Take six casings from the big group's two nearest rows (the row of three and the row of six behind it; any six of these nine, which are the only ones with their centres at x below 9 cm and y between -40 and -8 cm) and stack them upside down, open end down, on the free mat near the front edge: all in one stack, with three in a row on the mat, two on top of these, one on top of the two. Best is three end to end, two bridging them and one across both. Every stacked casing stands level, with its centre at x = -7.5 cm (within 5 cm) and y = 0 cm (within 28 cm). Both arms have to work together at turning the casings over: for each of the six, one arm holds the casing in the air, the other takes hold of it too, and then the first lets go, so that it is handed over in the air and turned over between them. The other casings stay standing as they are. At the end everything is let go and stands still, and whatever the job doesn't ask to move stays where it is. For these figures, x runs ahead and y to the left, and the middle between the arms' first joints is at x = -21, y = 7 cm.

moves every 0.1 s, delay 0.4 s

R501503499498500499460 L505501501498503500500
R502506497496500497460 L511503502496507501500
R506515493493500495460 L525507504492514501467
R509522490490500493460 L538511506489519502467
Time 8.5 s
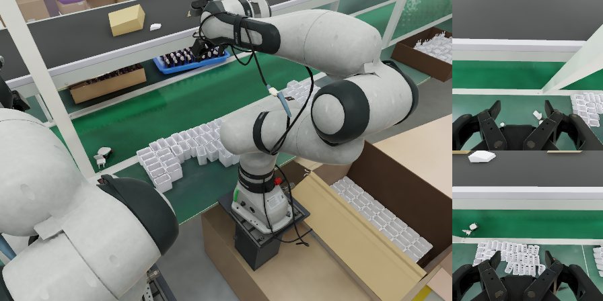C545 R480629491471588538581501559089e559581362 L352627399471586541581498559089e457582287

R508517492492500494460 L532508504491515502470
R510520491492500494461 L535509504491515502481
R512524490491500493472 L537513502490517503491
R512522490492500493481 L533513501491515503500
R514525490492500493491 L536516501491516503500
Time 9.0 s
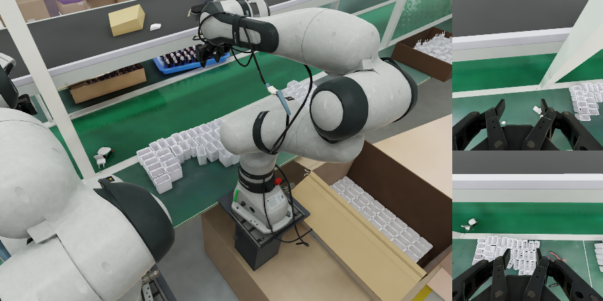C545 R481633489474591533581501559051e558580363 L358629400476589539587502549070e455582286

R516527489492501492500 L538519501490517503500
R517525490493501493500 L534517500491516503500
R518526490492501492500 L537518501491517503500
R519528489492500492500 L539519501490518503500
R518524491493500492500 L535517501491515502500
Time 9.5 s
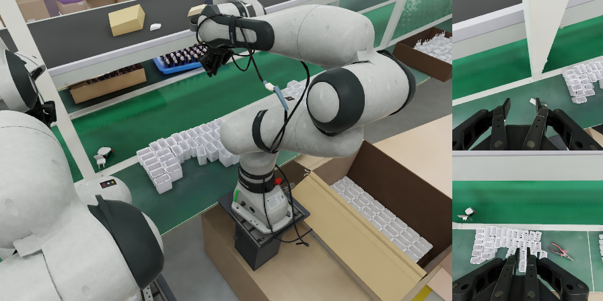C545 R483642485480595524580502559017e557577365 L371634402481592533595508532055e451584282

R518526491492500492500 L537518502491516502500
R519528490491500492500 L539520503490517502500
R518525491492500492500 L535518503491516501500
R518526491492500492500 L539520504490517501500
R519528490492500492500 L541521505489518500500
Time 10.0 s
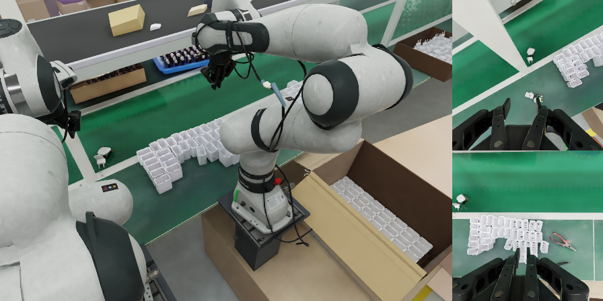C545 R487652480487598514581502559017e555575367 L384641404484595526598513511055e446584278

R518524491492500492500 L537519504490516500500
R519526490492500492500 L539520505489516500500
R519527489491500492500 L541521505488518500500
R518524491492500493500 L537518505490516500500
R518525490492499492500 L540518506489517500500
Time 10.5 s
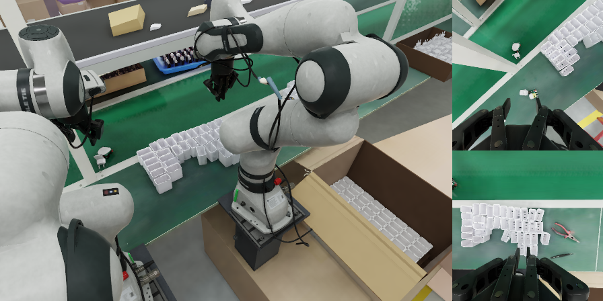C545 R490661477494600505581502559017e552571370 L395648405485597519598517492055e440582277

R519527490491499492500 L542518508489518500500
R518524491492499493500 L538515509490516500500
R518526491492500492500 L540516510490516500500
R518527491492500492500 L543518512490517500500
R516524493493500493500e489486526 L539516512491516500500
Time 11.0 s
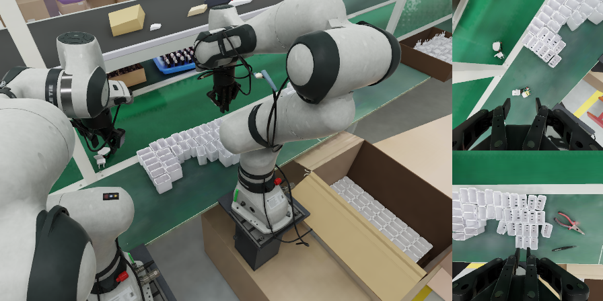C545 R494671472502600495581502558017e548567375 L407656406486598510594516471055e433576280

R517527493492500493500e486485530 L541518513490517500500
R515527494493500493500 L540518513490517500500
R512526494494500494500 L538517513490516499500
R509522496494499494500 L534517513491515499500
R507517498495500494500 L529515512492514499500
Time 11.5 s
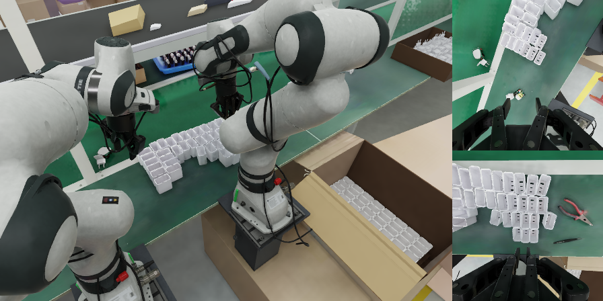C545 R499680467510598484581501559017e544562382 L420663407485599501586514451055e428568289

R506512501496500495500 L525513511493512499500
R504508503497500496500 L521511510494511500500
R503505505498500496500 L517508509495509500500
R502503506499500497500 L513505509496508500500
R501501507 L510505508496509501500
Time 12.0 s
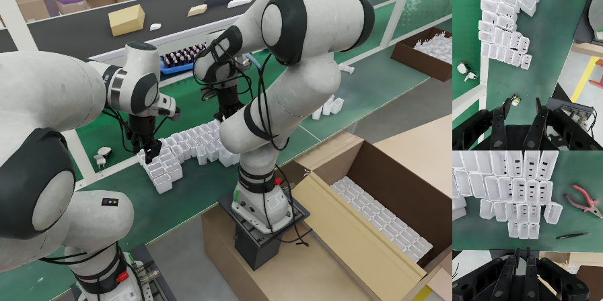C545 R504689462517595473581502558017e538557392 L432670410483598493575508434055e426560304

R501500508 L508505508495511501500
R500499508 L509505507494513502500
R500499508 L509505507494513502500
R500499506 L507503506495510501500
R500500504 L505501504496506501500
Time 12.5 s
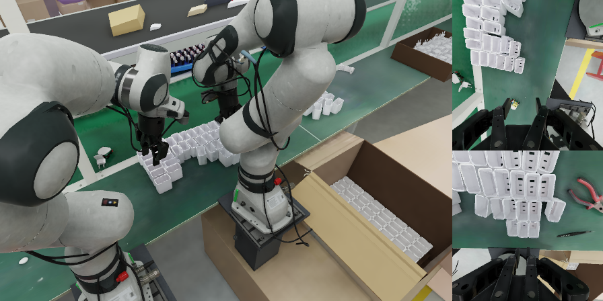C545 R505692461520593470581502559017e535555396 L436673411483598488569504428055e426557312

L503499503498504501500
L502497503499503501500
L502496502499503501500
L501496502499503501500
L501497501
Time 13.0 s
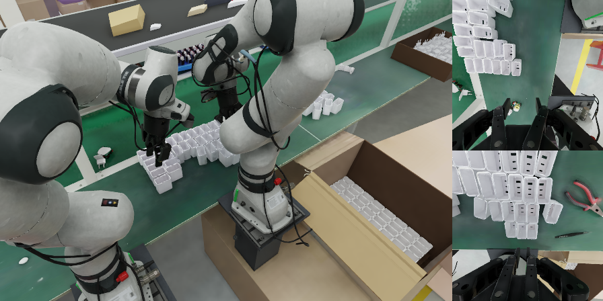C545 R505691463521593471581501559017e535555398 L438676412481597485561500421055e426555318

L501498500
hold
hold
hold
hold
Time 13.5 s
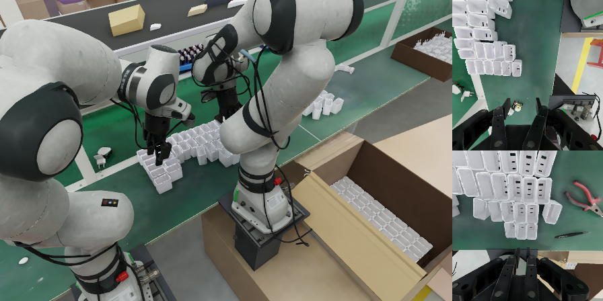C545 R505691463521593471581500558017e535555398 L439675413480597485559500419055e426555319

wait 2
R502502500
R503505501
R508515504
R512523506
R516528505
R517529504498501499500
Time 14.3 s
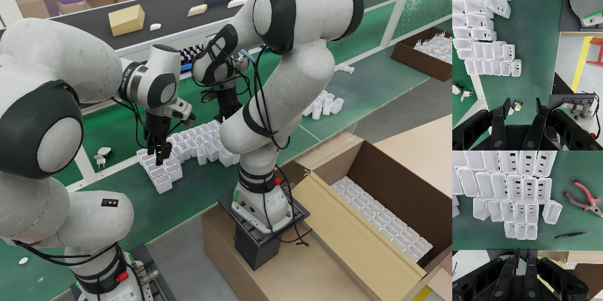C545 R505691463521593471581500558018e535555398 L439675413479597484559499419055e426555320

R515525503
R513521503
R511517503
R510513503
R510511503
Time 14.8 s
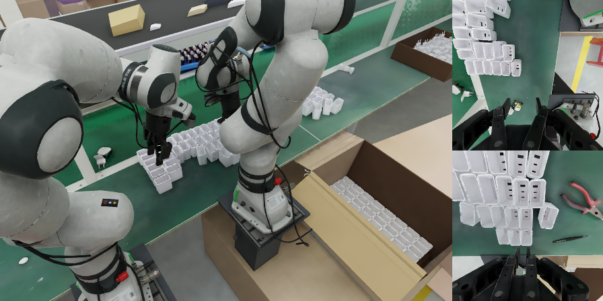C545 R507697466521594472582499557018e532554404 L439675413479597484559499419055e426555320

R510510503
R509510503
R509509503
R507507502
R506504502
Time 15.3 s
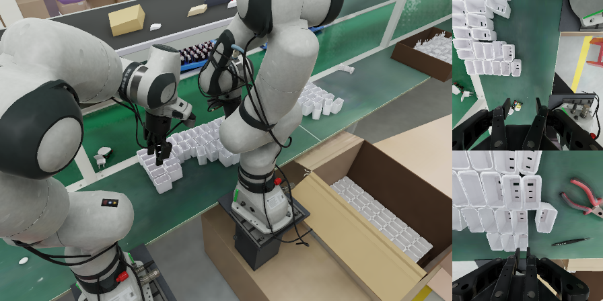C545 R510704467521593471583498556018e528553411 L439675413479597484559499419055e426555320

R505502502
R505501502
R505501502
R505501501
R504501501
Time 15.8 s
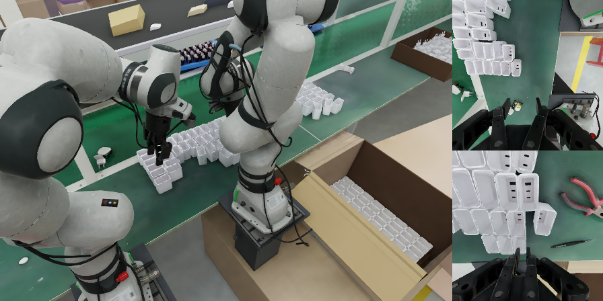C545 R511706467521593471583498556018e526553414 L439675413479597484559499419055e426555320

R502500501
hold
hold
hold
hold
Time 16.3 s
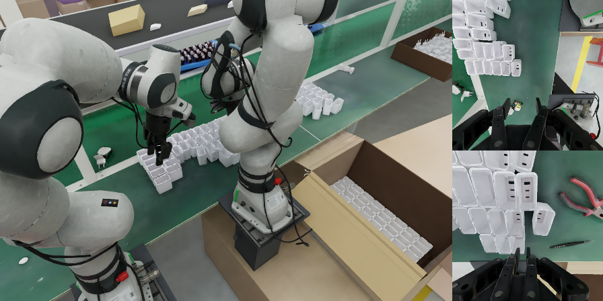C545 R512706467521593470582500557018e526553415 L439675413479597484559499419055e426555320

hold
R499502500500502500500
R498504502
R498509502
R498514501
R498519500
R498522499
R498520498
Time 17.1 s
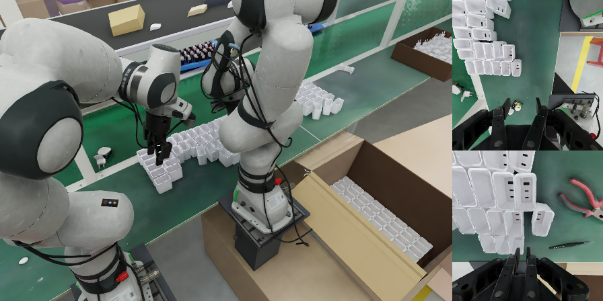C545 R513707468521593471582500558018e525553416 L439675413479597484559500419055e426555320

R498518498
R497513499499503500500
R496509499499503501500
R496505499500503501500
R495503499500503501500
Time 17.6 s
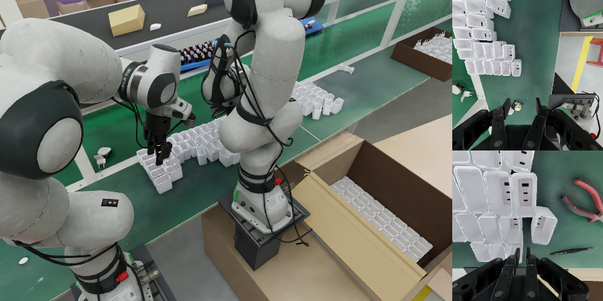C545 R513713468521593471581499558018e521554422 L439675413479597484559500419055e426555320

R495501499
R495500499500503501500
R495499499500503501482
R495498498500503501482
R497492498500502501485
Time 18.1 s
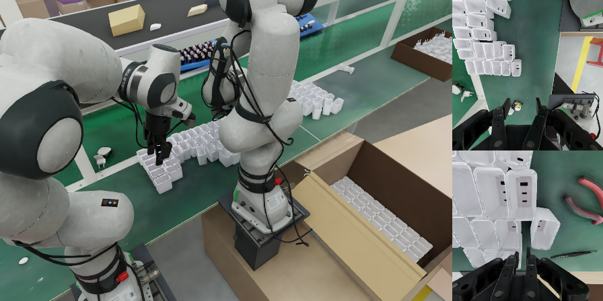C545 R513716469522593471582499558018e519554426 L439675413479597484559499419055e426555320

R500485497500501501495
R501472497
R503460496
R503449496
R503443496
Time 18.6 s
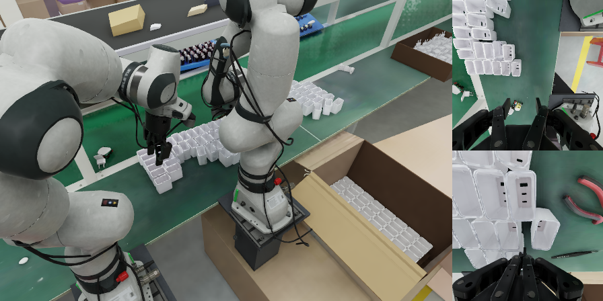C545 R513716469521593471582499557003e519554425 L439675413479597484559499419055e426555320

R503454496
R502457495501499503497 L500500501501499496500
R502459493500497504497 L501499502502497493500
R497460491498494511497 L503498506504495486500
R491461490497492517497 L506498510506494480500
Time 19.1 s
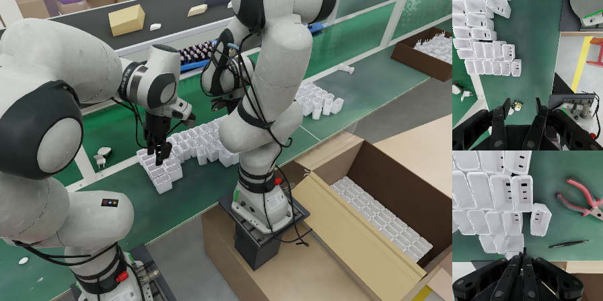C545 R513704469520593469583500555003e526553414 L439675413479597484559499419055e425555320

R482466486496491522497 L507497513508493476500
R475471483495490525497 L508497515508493475500
R469476481495489526497 L509496515509493475500
R464479479494488526497 L510496515509493475500
R462481478494488526497 L511496516509493476500
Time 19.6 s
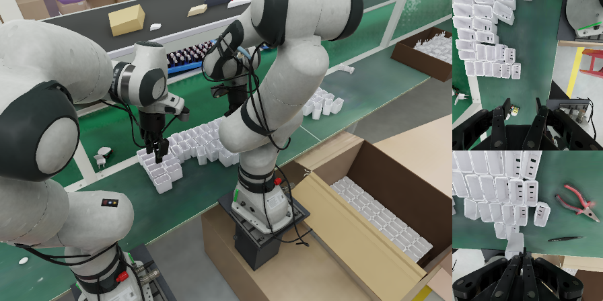C545 R511692469512594469580509560003e535555400 L439674415493599486564494423055e424555318

R461481477494488526497 L510496516508493476500
R461481477494488527497 L510495516508492476500
R462480477494488527497 L510495517508492476500
R462480477494488527497 L509496517508492476500
R462480478494487527497 L508496518508492476500
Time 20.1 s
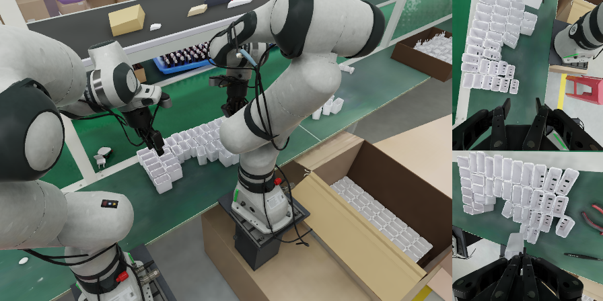C545 R502685465490593465567532567003e543558393 L441672419522597495567480429055e420555314

R462479478494487527497 L507497518508491477500
R462479479494487526497 L507498519507491477500
R463478480494488526497 L507500519507491478500
R463478480494487526497 L506500518506491478500
R464478481493487526497 L507501517506491478500
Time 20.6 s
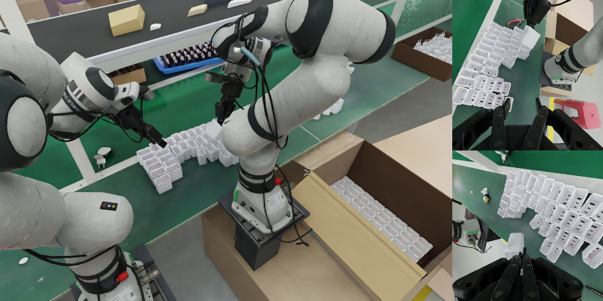C545 R489680459468584457543554572003e550560394 L444669425553585507566465433055e415555314

R465479481493487526497 L507500515505491477500
R467481482493487525497 L508499514505492477500
R471483484494488522497 L507500513505493479500
R478486487494490518497 L505502511504494484500
R482488489495491515497 L504504509503495487500
